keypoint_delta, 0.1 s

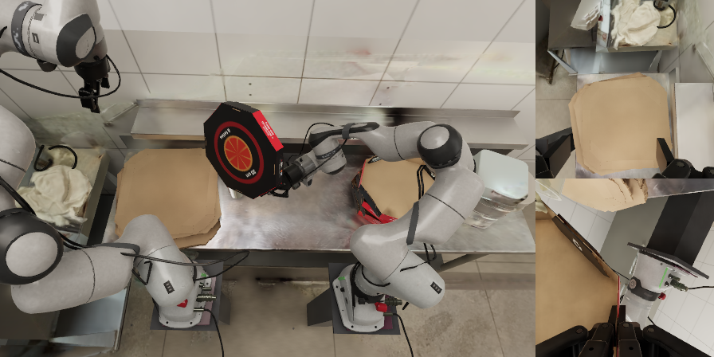R 5 1049 488, -83 7 -56, 54 40 -74, 4. L -458 665 599, -26 97 1, 5 0 100, 88. Camera 1284, 2 88 47, 100 -2 0

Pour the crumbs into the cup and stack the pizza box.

R498511513503476496497472502 L500500500500500504500500495
